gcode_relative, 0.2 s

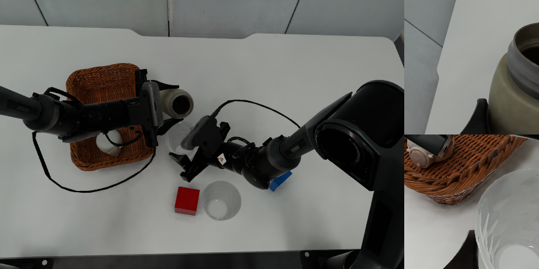R 294 -12 59, 50 67 -56, 80 -60 0, 78. L 356 12 137, 45 -82 -35, -75 -13 -65, 66. Camera -18 3 701, 46 -8 -88, -3 -100 7

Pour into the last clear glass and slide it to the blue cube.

T1 G91 G1 X0.0 Y0.0 Z0.0 A0.0 B0.0 C0.0 S37.0
T2 G91 G1 X1.7 Y0.1 Z2.5 A3.9 B-6.3 C-2.2 S24.8
